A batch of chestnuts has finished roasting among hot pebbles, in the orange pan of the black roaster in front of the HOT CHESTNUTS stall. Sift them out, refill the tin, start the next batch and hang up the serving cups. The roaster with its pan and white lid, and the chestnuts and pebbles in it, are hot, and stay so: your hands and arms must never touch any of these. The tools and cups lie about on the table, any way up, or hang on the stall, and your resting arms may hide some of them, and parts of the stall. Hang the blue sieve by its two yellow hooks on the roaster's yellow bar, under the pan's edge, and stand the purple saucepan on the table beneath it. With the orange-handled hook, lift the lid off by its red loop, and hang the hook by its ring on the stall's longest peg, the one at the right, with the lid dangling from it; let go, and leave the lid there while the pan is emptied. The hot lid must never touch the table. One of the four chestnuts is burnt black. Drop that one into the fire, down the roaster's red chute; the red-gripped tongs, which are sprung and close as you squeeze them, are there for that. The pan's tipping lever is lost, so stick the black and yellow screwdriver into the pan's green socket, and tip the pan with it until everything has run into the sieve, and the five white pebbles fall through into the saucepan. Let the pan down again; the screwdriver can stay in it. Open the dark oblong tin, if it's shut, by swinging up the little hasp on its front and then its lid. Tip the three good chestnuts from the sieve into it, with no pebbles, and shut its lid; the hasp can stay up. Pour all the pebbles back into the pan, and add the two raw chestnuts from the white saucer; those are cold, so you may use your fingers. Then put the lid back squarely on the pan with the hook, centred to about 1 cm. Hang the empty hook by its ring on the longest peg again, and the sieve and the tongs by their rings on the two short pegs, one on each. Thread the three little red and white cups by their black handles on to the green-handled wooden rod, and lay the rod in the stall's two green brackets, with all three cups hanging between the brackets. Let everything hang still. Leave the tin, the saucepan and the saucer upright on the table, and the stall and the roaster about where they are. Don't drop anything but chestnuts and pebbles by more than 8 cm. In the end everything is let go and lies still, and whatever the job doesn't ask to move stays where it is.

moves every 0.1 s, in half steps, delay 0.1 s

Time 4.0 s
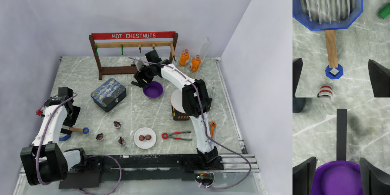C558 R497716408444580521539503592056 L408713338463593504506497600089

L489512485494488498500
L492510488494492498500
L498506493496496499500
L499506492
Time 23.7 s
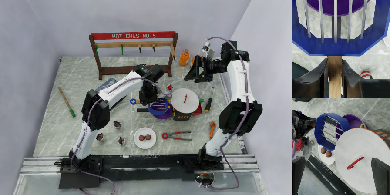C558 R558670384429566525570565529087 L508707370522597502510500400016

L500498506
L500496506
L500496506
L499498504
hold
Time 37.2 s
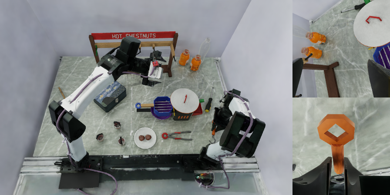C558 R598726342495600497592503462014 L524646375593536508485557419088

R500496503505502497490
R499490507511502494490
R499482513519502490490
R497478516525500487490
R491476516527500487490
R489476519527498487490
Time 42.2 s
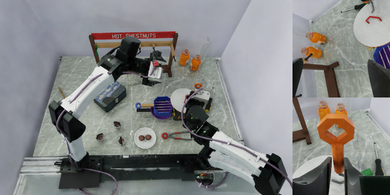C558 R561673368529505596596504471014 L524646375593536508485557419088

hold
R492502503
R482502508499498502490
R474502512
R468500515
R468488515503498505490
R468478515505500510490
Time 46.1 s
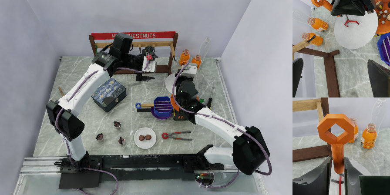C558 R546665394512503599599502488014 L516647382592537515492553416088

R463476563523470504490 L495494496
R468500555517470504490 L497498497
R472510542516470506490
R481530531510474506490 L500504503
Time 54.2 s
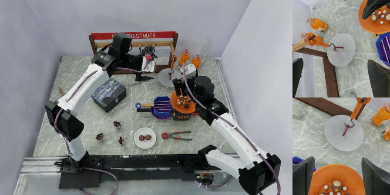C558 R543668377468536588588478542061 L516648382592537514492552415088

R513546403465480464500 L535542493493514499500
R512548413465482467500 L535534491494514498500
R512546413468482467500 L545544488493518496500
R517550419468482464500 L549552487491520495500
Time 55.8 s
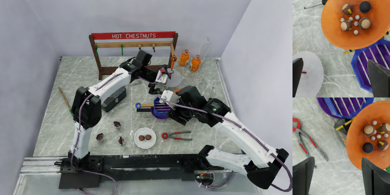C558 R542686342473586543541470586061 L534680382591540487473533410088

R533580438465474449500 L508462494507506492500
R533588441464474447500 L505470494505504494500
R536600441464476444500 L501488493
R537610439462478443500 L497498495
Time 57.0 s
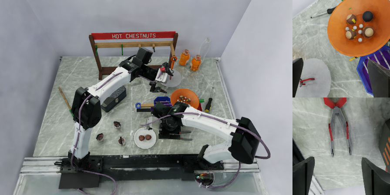C558 R541714328507599508507491599061 L536675381592536486471538412088

R543532472490494475500 L497506500
R543534469490494472500 L499504502
R546532468490494472500 L500504503
R545528470490494472500
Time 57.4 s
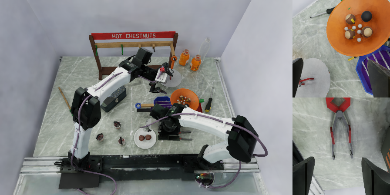C558 R541718327510599507505493600061 L536675380592536485471538412088

R546528471490496472500
R548522473490496475500
R548516473491498476500
R548512475493498478500
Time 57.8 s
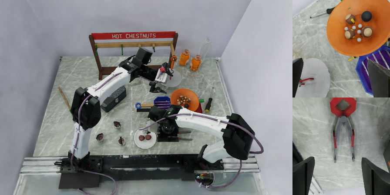C558 R541720327512599505503494600061 L536675380592536485471538412088

R548510475493498478500
R548510475493498478500
R549508474493498478500
R544506477494498479500
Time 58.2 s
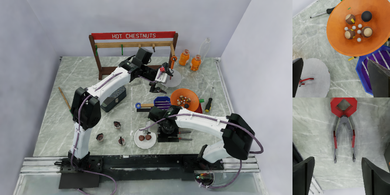C558 R542721326513599505503495600061 L536675380592536485471538412088

R533500484495498485500
R522498490496500489500
R514498493498500493500
R508500497
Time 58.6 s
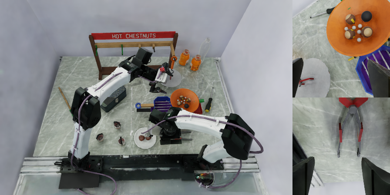C558 R546721324520598503502496600061 L536675380592536485471538412088

hold
hold
hold
hold
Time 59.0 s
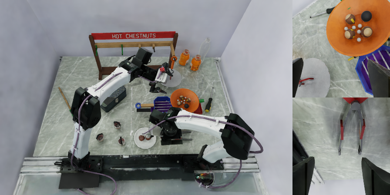C558 R547721324522598503501497600061 L535675380592536486471538412088

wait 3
R502514507
R507530514
R509542521500502500500
R505548528
R498536527
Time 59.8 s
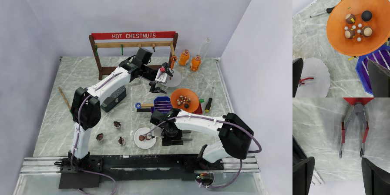C558 R549725324523597501502498600061 L535675381592536486471538412088

R493530529503498505500
R492526530505498507500
R495524527503498505500
R496524523
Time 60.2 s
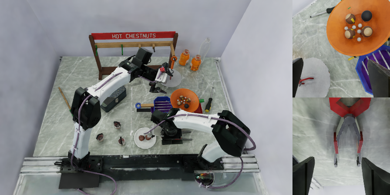C558 R550730327523597501503498600061 L535675381592536486471538412088

R494522519
R493520518
R495520514
R495520514
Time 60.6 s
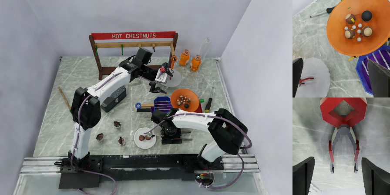C558 R550733328523597501503498600061 L535675381592536486471538412088

R495520514
R497516513
R497510513
R495504512
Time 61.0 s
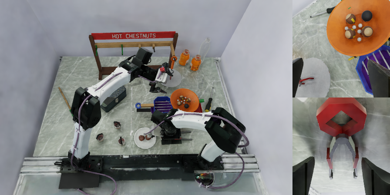C558 R550735328523597501502498600061 L536675381592536486471538412088

R496502510
R496502510
R496502510
R498502509
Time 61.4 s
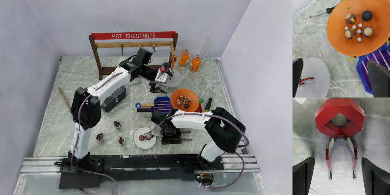C558 R549736329522598502502498600061 L536675381592536486471538412088

R498502506
R499500504
hold
hold
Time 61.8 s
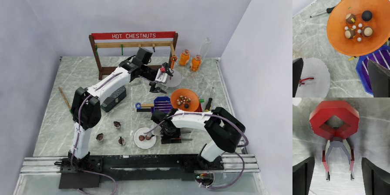C558 R549736330522598502502497600061 L536675381592536486471538412088

hold
R500500500500500500471
R500500500500500500471
R500500500500500500479
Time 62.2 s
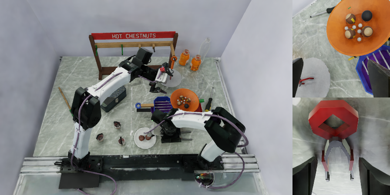C558 R549736330522598503502497600044 L536675381592536486471538412088

hold
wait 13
R500486497
R500474494
R498458485
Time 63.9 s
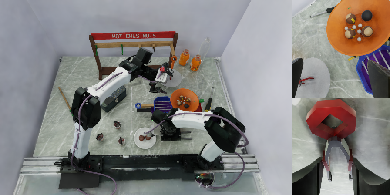C558 R549736330522598502502497600035 L536675381592536486471538412088

R495442475
R489432470
R490430462
R495448469
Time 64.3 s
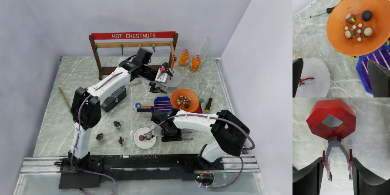C558 R549730327522598503500497600035 L536675381592536486471538412088

R501466477498506499500
R502480486498506499500
R499484492
R495486493
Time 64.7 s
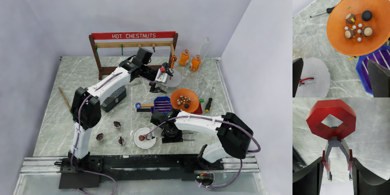C558 R549726324523597503501497600035 L536675381592536486471538412088

R494486495
R493488496
R494490498
R497494497
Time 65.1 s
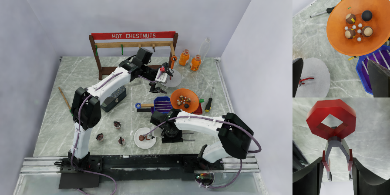C558 R549725324523597503502497600035 L536675381592536486471538412088

hold
hold
hold
hold
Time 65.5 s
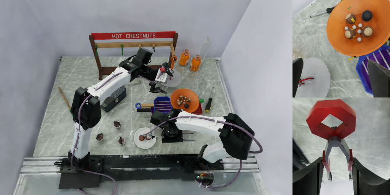C558 R549724324522597503502496600035 L536675381592536486471538412088

R493492508502504504494 L493492508501500498500
R488480514503510508494 L487484515503498497500
R480462525508518515495 L475472529507494495500
R477448533511524520500 L467464538509492492500
R481438537515532526500 L453452554512488489500
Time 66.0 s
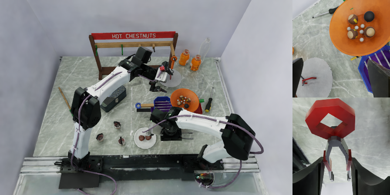C558 R546721326518598504506494600032 L535674382592536487473539412088

R485434535513536530500 L446434562515488486500
R493440526512538532507 L451424556519490485500
R499446520509538535500 L458420548520492483500
R501456511510538538500 L475440523515498486500
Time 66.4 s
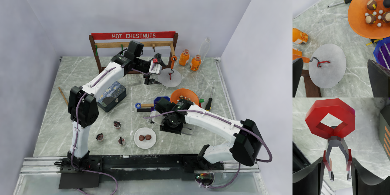C558 R543711331503599511524489596032 L527669392594534497481543412088

R502462510510538538500 L488452505512502489500
R498466511511536536500 L497456495511504491500
R495472514512532532500 L498456493511506491500
R492474522512530526500 L497458492509506489500
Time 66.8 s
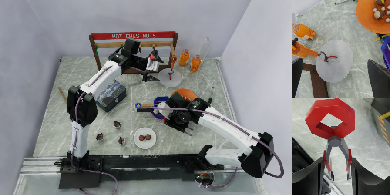C558 R544703332488598518543489590032 L525668395595533499484545412088

R489472531513530522500 L498460490508506491500
R486454546520534520500 L497466492507504492500
R483434562527540521500 L495470493507502495500
R481440558525532517500 L495474496507500495500
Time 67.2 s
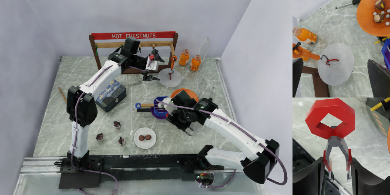C558 R544698334482596523556490583032 L525665394595530498483546413088

R490436563528534514500 L497484500
R495436567529538512500
R496442563526534510500 L500512503
R501438569529540512500 L500518503
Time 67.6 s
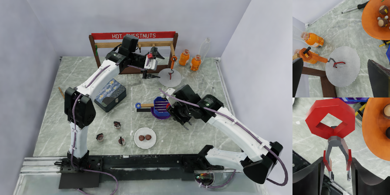C558 R542688340479591536567486573032 L525660394596527499484551415088

R504438575531542511500 L500518503
R511438581535548515500 L500520503
R513436586537550519500 L500518503
R521452585538552523500 L500518503
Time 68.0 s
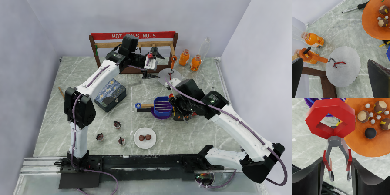C558 R543680347482585549579483558032 L525660394596527499484551415088

R527458585540552527500 L500518503
R531470583542550531500 L500518503
R535484581541548533500 L500516503
R524494566530536523500 L500512503
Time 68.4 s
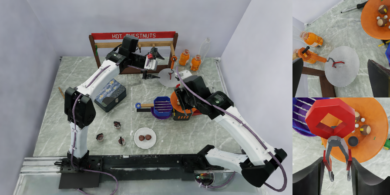C558 R547676356486576564592486537032 L525661393596528498484550415088

R519494567526532522500 L500510503
R514492566524528521500 L500508503
R520498562524528521500 L500506503
R519498557522524517500 L500506503
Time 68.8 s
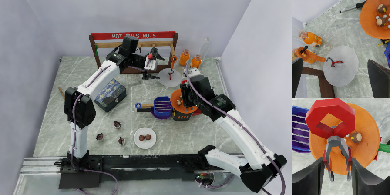C558 R551676362490570571597493522032 L525661393596528498484550415088

R509492545519516514500 L500506503
R504488544521514513500 L500504503
R506490542518514513500 L500504503
R510494540516514512500 L500504503
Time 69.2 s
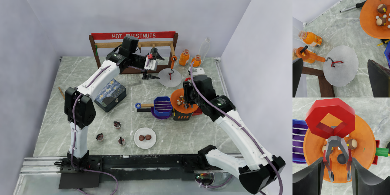C558 R553676366491566574599497514032 L525662393596528498484550415088

R513494540516516512500
R510496540516514512500
R508496536515512510500
R504494532515508507500
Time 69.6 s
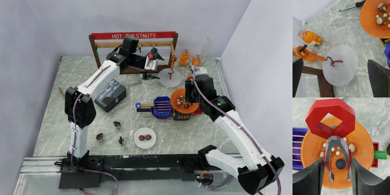C558 R555677368494564576600500508032 L525662394596529499484549414088

R502492528513506506500
R499494526512504505500
R500494524510504504500
R500494524510504504500
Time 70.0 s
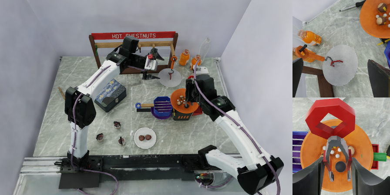C558 R556677369494563577600501507032 L525662394596529499484549414088

R500494521509504502500
R498494517509502502500
R498494514506502502500
R499496510
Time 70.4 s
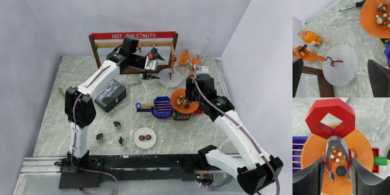C558 R555676371494560579600502506032 L525662394596529499484549414088

R500498506
hold
hold
hold
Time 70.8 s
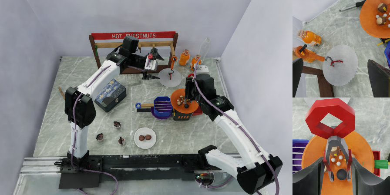C558 R555676372494560580600503506032 L525662394596529499484549414088

hold
R503510497
R503522497
R504532498
R503534497
R503524500
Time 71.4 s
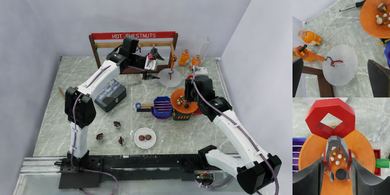C558 R556681372495562579600502505032 L525662394596529499484549414088

R500514500506500502500
R500504500507500501500
R500504500506500502500
R500504500
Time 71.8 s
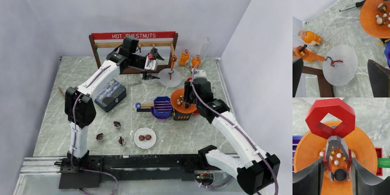C558 R556684372495561579600502505032 L525662394596529499484549414088

R501506498
R500510497
R500510497
R500510497
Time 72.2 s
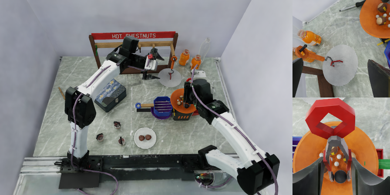C558 R556685372495560580600502505032 L525662394596529499484549414088

R500506497
hold
hold
hold
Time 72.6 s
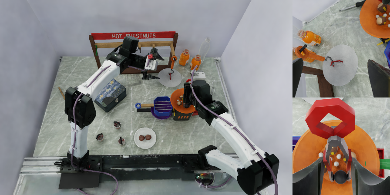C558 R556686372495560580600502505032 L525662394596529499484549414088

hold
hold
hold
hold
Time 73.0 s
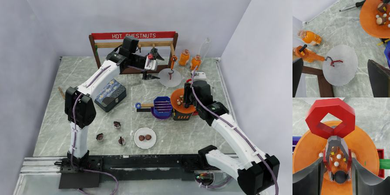C558 R556686372494559580600503505032 L525662394596529499484549414088

hold
R500502500500500500490
hold
hold
hold
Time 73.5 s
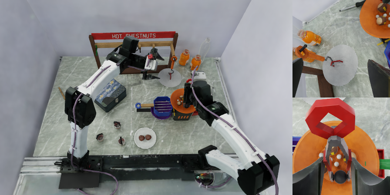C558 R556686372494559580600503505032 L525662394596529499484549414088

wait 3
R501490498
R501478498
R501464498
R501450498
R500438500
R500440500
